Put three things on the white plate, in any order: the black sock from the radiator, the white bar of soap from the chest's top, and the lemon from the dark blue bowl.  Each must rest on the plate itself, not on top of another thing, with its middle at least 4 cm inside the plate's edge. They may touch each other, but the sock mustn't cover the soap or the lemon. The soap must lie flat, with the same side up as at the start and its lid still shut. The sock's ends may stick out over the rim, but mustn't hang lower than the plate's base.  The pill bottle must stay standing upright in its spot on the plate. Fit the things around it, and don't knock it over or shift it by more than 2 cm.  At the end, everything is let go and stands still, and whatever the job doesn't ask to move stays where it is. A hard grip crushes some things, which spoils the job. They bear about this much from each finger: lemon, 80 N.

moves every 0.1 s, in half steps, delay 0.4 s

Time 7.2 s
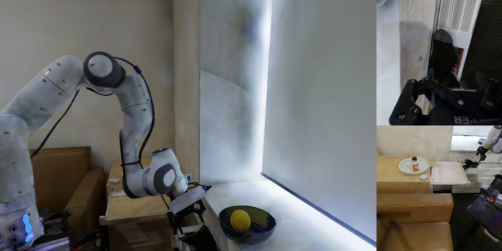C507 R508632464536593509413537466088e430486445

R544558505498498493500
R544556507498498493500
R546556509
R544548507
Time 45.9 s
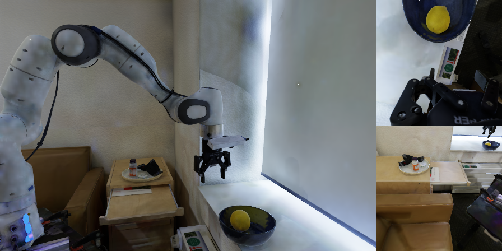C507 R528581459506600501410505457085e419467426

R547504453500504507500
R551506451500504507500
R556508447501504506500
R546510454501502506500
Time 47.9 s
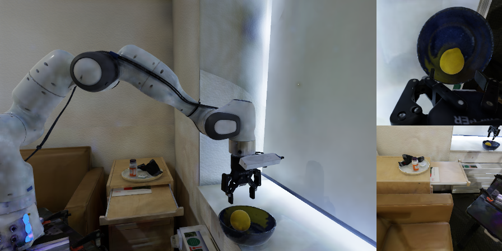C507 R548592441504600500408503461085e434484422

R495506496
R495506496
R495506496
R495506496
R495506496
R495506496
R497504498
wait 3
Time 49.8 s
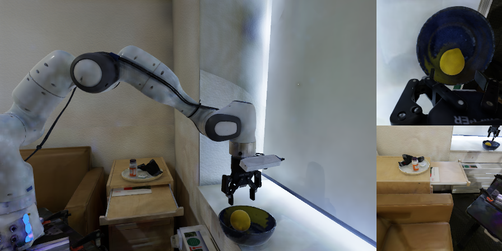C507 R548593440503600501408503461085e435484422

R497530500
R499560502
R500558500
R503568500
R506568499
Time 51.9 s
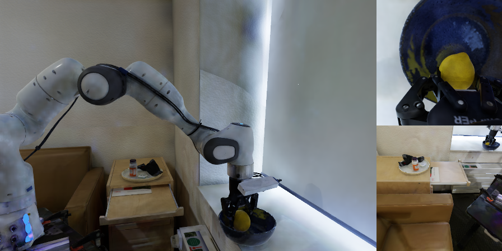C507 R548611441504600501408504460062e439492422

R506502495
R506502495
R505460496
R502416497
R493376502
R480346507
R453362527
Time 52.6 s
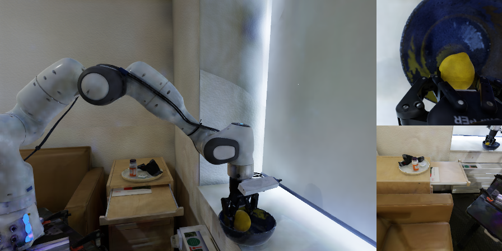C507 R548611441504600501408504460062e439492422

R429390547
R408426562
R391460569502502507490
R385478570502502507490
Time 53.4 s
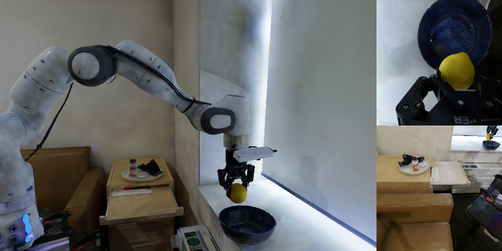C507 R542588449503600499408503461062e430479424

R400484559
R415482549
R412480550
R411480551
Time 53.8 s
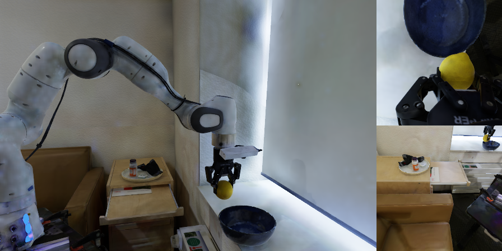C507 R532589457502600499408502461062e426473427

R404482556
R417482543
R414482546
R411482547
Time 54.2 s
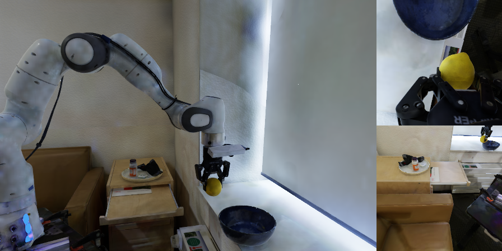C507 R523590466502600499408501461062e421469429

R405484552
R418482542
R417482543
R415482545
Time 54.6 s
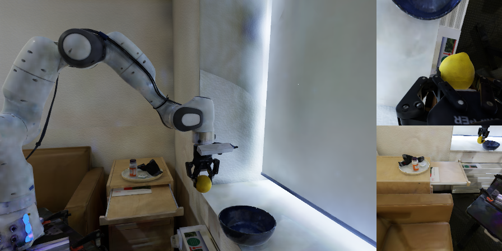C507 R514590474502600500408501461062e417466431

R408484552
R422484539
R421482541
R421482544
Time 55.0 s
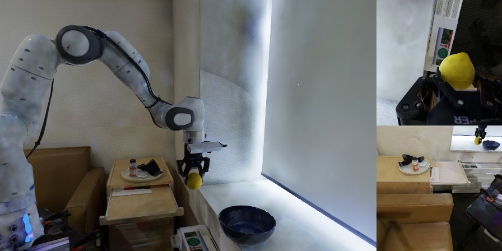C507 R505591482501600500408501461062e413464434

R415482552
R427482539
R427482543
R425482545
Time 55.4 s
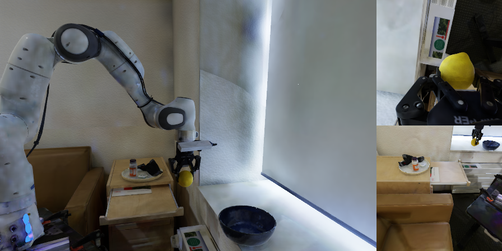C507 R496591490501600500408501461062e410462436

R421484551
R433484541
R434484543502498494490
R434482546501498491490
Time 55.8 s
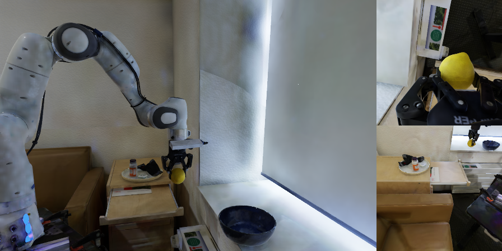C507 R487591499501600500408501461062e407461438

R428482554501496491490
R436482540502496494490
R435480544503494492490
R439480547504494491490
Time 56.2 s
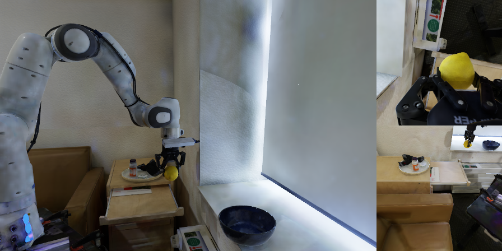C507 R479592508502600500408502460062e405460441

R434482556504492491490
R442482542503494492490
R443482548503494492490
R445482552504494491490
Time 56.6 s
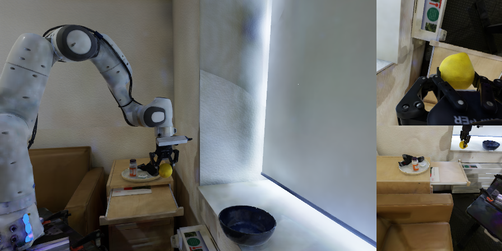C507 R472591518504600501410504457062e403460444

R442484562505492489490
R452484549504494491490
R451486553505494494490
R454488560505492494490
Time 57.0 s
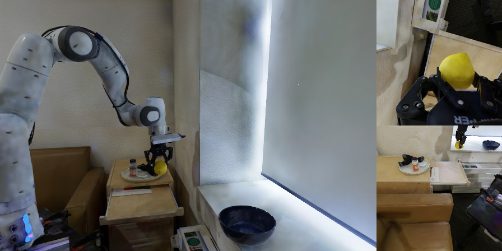C507 R465591527507600503412507454062e401460446

R453488572506492492490
R462490562505494494490
R461492568505494494490
R461492573505492494490
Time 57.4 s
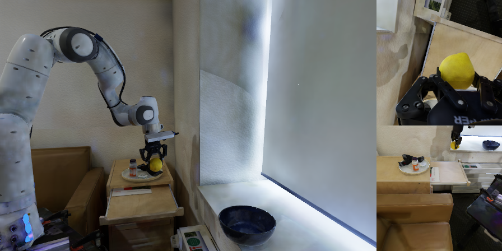C507 R458590536510599504414511450062e399460449

R457492583505492494490
R463492567506494495490
R462492569506494495490
R463492572505492494490
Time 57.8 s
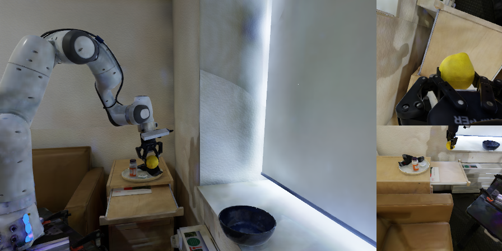C507 R452589545514599506417515447062e397461453

R458492581505492494490
R465492568504494495490
R464494570504494495490
R464494570502492494490
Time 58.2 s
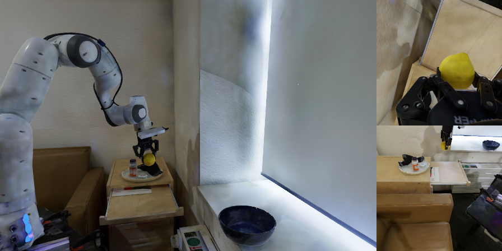C507 R446589556516598509419518444062e397464457

R461492578503492492490
R468492561502494494490
R467492562500494493490
R466492567500494493490
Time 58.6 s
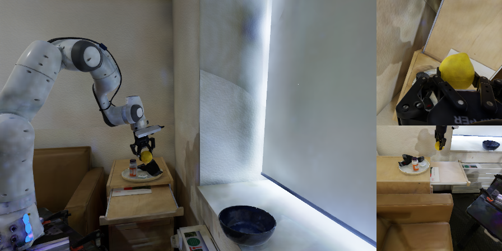C507 R440589567518598512422522441062e396466462

R462490576500494493490
R470492562499496494490
R467492565500494493490
R468492568500494493490
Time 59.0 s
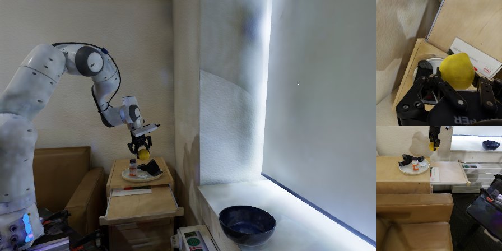C507 R435589577520597515426525438062e395470467

R463490577501492491490
R470492562500494493490
R468492568502494494490
R467492572502494494490
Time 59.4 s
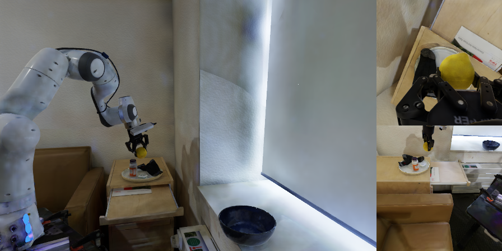C507 R429588587522596517429528435062e394474472

R463490582501494491490
R470490565500496493490
R467492570500494493490
R466492574503494492490
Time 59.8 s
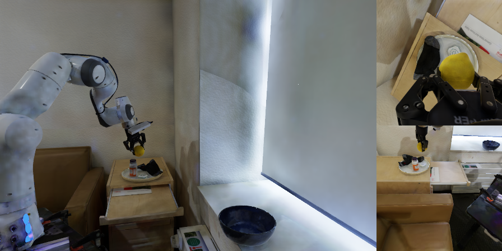C507 R423588598524595520433531433062e392479477

R462490583503492492490
R471492568502494494490
R468504568500494493490
R469516574501492491490
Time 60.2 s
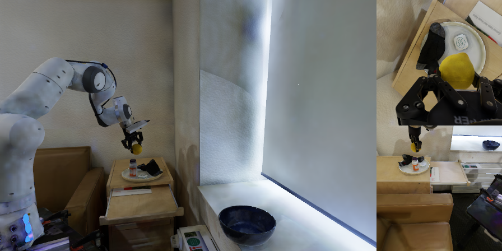C507 R418588608526594522436533431062e390485483

R467524575501492491490
R474518560502492494490
R485528541501494496490
R498530523
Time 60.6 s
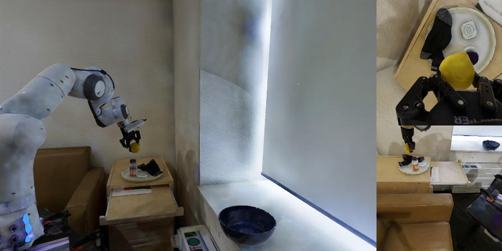C507 R412588617528593524439536429062e387492488

R503532512
R503528510
R499520509
R495514511
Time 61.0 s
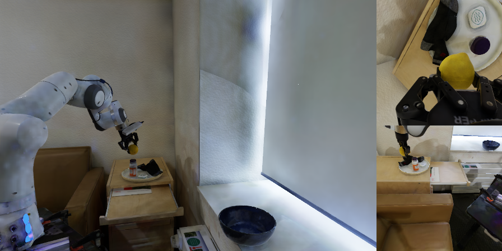C507 R409594624529592525441538428062e384501492

R493508512
R493506512
R493506512
R496508512
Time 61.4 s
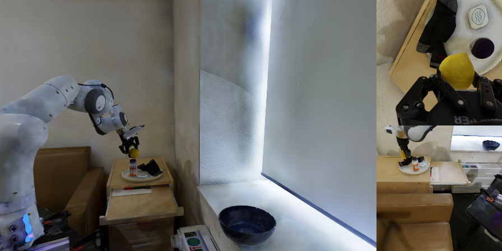C507 R410600623529593524441537428062e385505494

R496504512
R495498511
R495492511
R495488511
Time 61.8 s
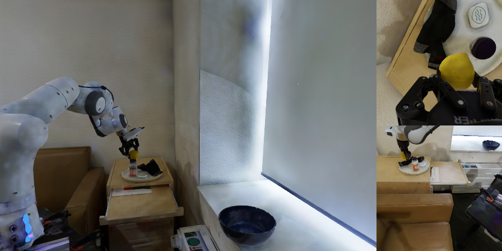C507 R410603624529593524442537428062e384506494

R495486511
R495488511
R494488508
R494490508
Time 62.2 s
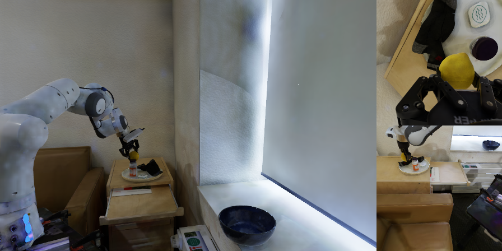C507 R410604624529593524442537428062e384508495

R494490508
R494490508
R494490508
R494490508
R495490506
R496492505
R499494502
R501496498
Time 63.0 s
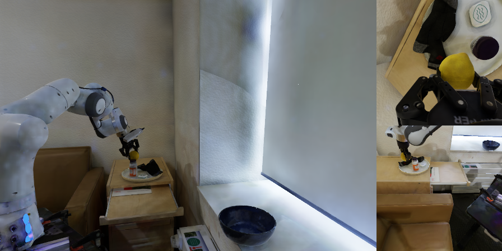C507 R409604625529592525442538428062e384508495

hold
hold
hold
hold
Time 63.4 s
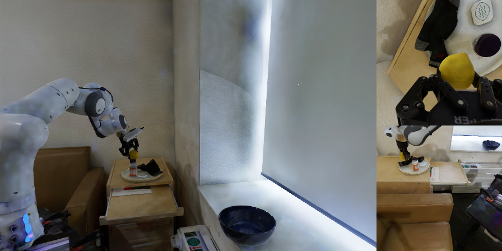C507 R409603625530592526443539428062e384508495

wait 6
R500528500
R500558503
R499568504
R497586508
R496594512
R498584516
R500574517
R501558518
R501548518
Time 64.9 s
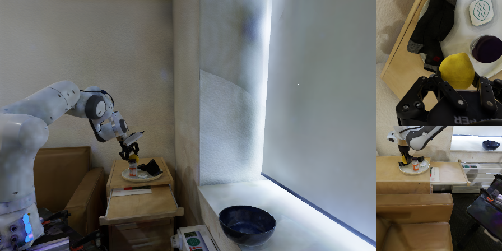C507 R409613624529592524443537427062e384512496

R501532518
R500520517
R501512516503502500517
R501508513503502500517
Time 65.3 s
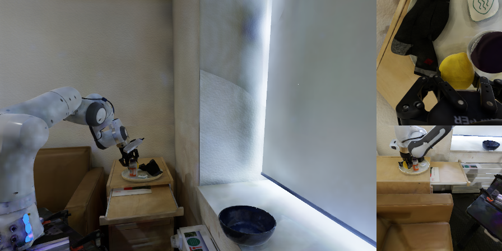C507 R409622624529593524443537426062e384519497

R500510510501502498517
R499512509501502498512
R498514506
R499518504
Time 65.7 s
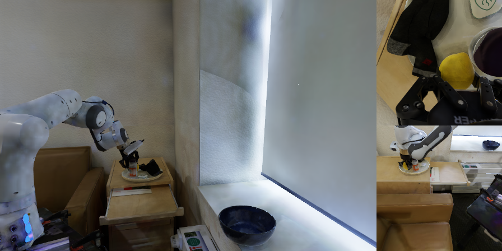C507 R409623625529592525443538427067e383522497

R500518503
R500518503
R500518503
R500518503
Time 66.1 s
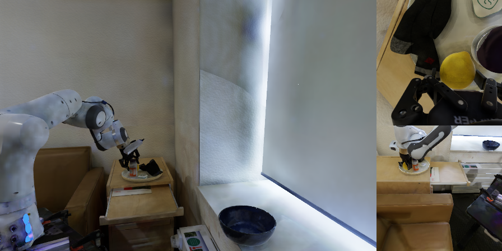C507 R409622626529592526443538427079e383522497

R500518503
R500518503
R500478500
R498432499
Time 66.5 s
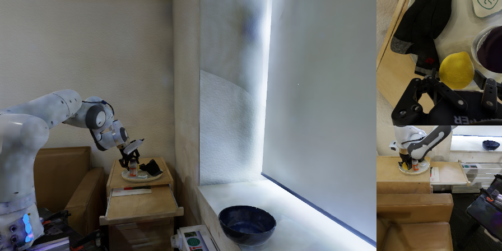C507 R409622626529592526443538427079e383522497

R499390494
R498362486
R492350464494502501500
R484352444492502504500
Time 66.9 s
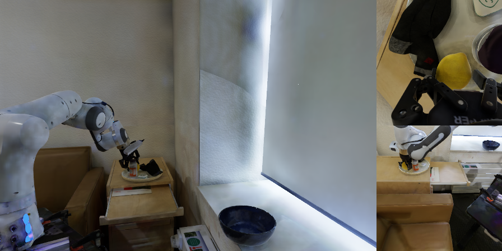C507 R409622627529592526443539427079e383521497

R479360420491502506509
R476366404490502507509
R477408409490502507508
R477448419490502507500
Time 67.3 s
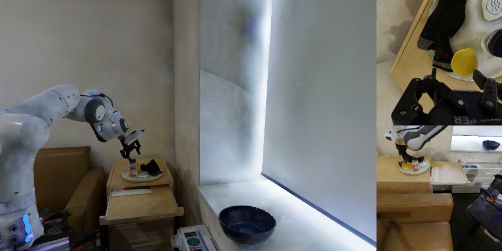C507 R411602630532590529444543429079e383511495

R479484433490500507500
R480504446491502509500
R482508457492502507500
R483502463494502508500
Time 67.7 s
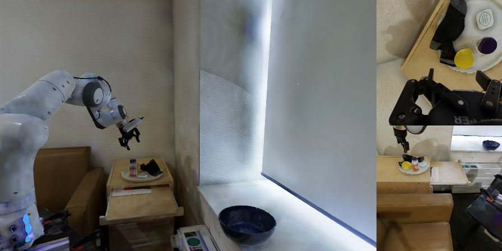C507 R410584625532590529444543429088e383497491

R484496468497502508500
R485494469497502508500
R485492469497502508500
R484492471497502508500
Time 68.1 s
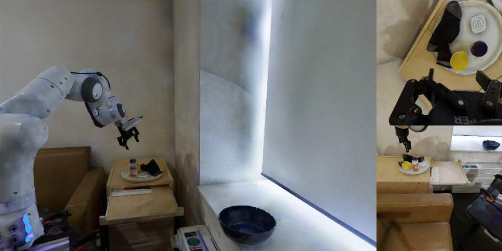C507 R409586622532591527445541428088e383493489

R484492471497502508500
R484492471497502508500
R484492471497502508500
R484492471497502508500
R487496471496502505500
R488504472
R489512477
R491518481
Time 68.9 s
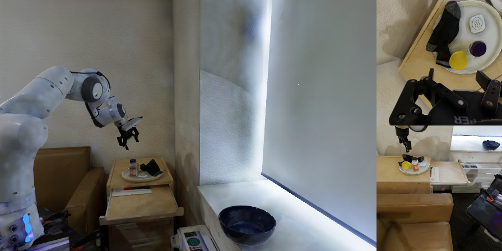C507 R409584621531591527444541428088e383492489

R493520485
R494520488
R495520489
R495518489
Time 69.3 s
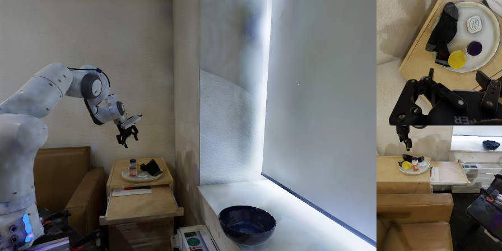C507 R408582619531591527443540428088e383489487

R495518489
R495518489
R495518489
R495518489
R496516492
R498510496
R498504499
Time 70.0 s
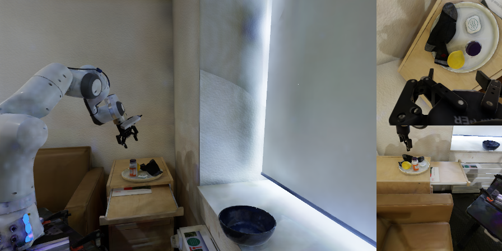C507 R408583619530592526443540428088e383489487

hold
hold
hold
hold
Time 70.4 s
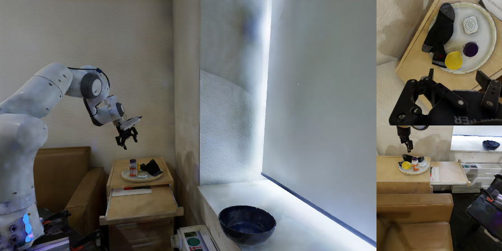C507 R408585618530592525443539428088e383489487

hold
hold
hold
hold
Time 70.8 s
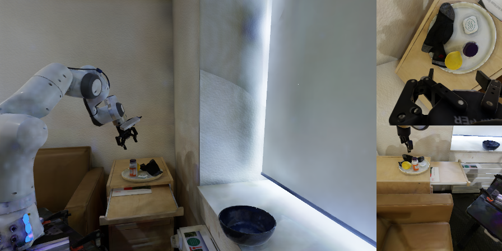C507 R408585618530592525443539428088e383489487

done
